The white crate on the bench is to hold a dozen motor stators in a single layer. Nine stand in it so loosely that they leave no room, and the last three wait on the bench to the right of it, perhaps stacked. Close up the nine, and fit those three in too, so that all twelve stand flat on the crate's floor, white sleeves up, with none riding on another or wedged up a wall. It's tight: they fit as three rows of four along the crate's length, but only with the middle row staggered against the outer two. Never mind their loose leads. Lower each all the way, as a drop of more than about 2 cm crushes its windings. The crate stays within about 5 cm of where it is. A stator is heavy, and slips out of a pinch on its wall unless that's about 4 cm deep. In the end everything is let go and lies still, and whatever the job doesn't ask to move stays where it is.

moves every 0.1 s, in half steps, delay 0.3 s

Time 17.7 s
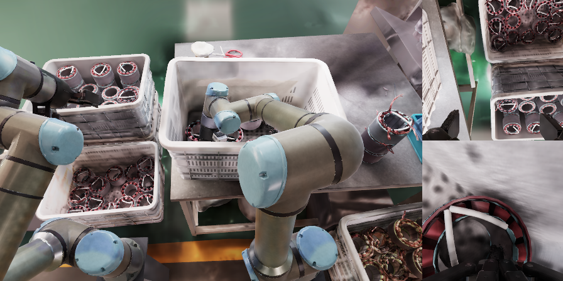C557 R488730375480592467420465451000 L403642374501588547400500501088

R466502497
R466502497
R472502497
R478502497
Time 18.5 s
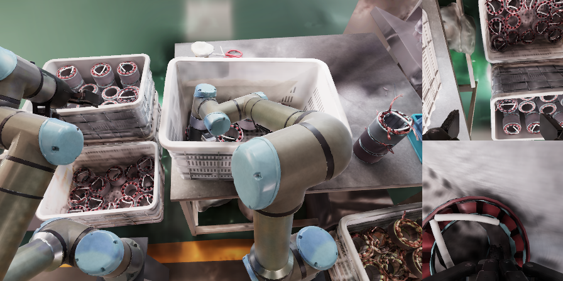C557 R478730374480592467420465451000 L403642374501588547400500501088

R494500498
R498498500
R504484500
R506470500
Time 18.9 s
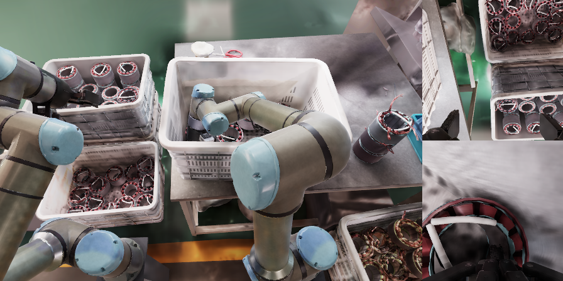C557 R477730374480592467420465451000 L403642374501588547400500501088

R508452502
R508444504
R506432504
R504424502
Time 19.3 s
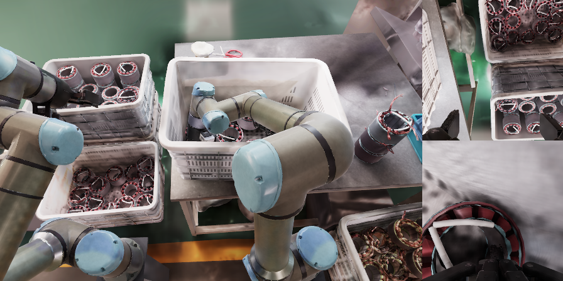C557 R477726374479592467420465451000 L403642374501588547400500501088

R500448500
R500478500
hold
hold
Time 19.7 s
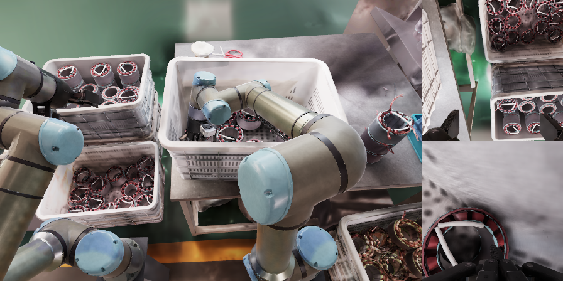C557 R478714374479592467420465451000 L403642374501588547400500501088

R530506511500506496500
R607516530499524482500
R704526544497546466500
R775530534494564454500
R788528509492566452500
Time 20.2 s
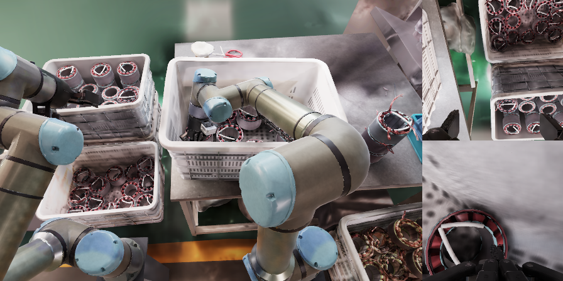C557 R482714375480592468418466453000 L403642374501588547400500501088

R751522483490560458500
R669514476493540472500
R577506485497520486500
R518500497
